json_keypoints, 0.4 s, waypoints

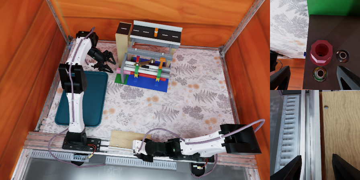R -14 8 36, 1 72 -70, 100 -3 -2, 42. L 429 184 142, -12 -69 -72, 99 -12 -5, 64. Camera -135 19 940, 47 2 -88, 8 -100 2
{"right": {"points": [-15.1, -78.1, 119.9, -44.9, 9.0, 36.8, 17.5, 7.0, 35.8]}, "left": {"points": [443.3, 266.6, 227.9, 471.1, 179.3, 139.7, 387.4, 189.2, 144.0]}}

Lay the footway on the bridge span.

{"right": {"points": [-15.0, -78.0, 120.0, -23.4, 8.6, 36.7, -3.4, 7.9, 36.4]}, "left": {"points": [443.3, 266.6, 228.1, 471.6, 179.1, 139.9, 386.9, 189.2, 144.1]}}
